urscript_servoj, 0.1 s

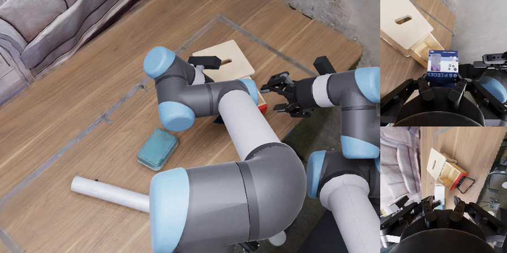R joints -228 -153 155 -120 -53 42, 340 -202 237, 70 13 -70, -69 -12 -71, 59. L joints -220 -69 102 -123 -129 33, 430 -141 179, -40 -49 -77, -84 -15 53, 69. Camera 51 446 1183, 35 -40 -85, -75 -66 0
servoj([-3.9710, -2.6761, 2.6972, -2.0860, -0.9250, 0.7315]) # right
rq_move(78) # right
servoj([-3.8430, -1.2119, 1.7774, -2.1424, -2.2591, 0.5726]) # left
rq_move(49) # left

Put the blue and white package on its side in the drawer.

rq_move(77) # right
servoj([-3.8453, -1.1777, 1.7557, -2.0528, -2.3963, 0.5682]) # left
rq_move(90) # left
